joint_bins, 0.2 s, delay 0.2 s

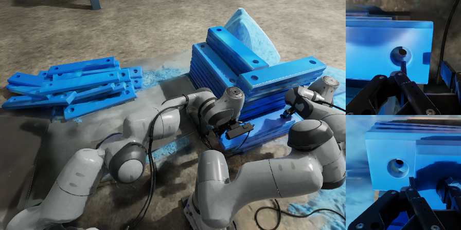R joints 68 -55 -123 -86 -45 125 -50, 287 -959 111, 18 -9 -98, -6 99 -10, 34. L joints -51 58 -37 -56 31 112 -85, 262 -494 142, 1 -11 -99, -7 99 -12, 51. Camera -129 -79 944, 59 -19 -78, -30 -95 0

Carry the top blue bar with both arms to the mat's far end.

128 128 128 128 128 128 128 0 127 130 129 128 129 131 127 153
